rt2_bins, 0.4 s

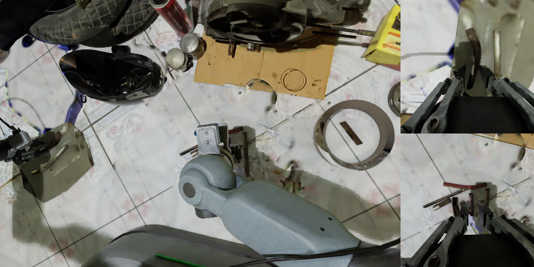R 304 -29 50, 19 4 -98, 24 -97 0, 23. L 210 585 16, 8 -9 -99, -73 -68 0, 31. Camera 334 -150 864, 0 24 -97, 14 -96 -24

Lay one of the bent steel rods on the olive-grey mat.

0 129 127 115 128 128 128 199 129 129 128 127 127 128 152
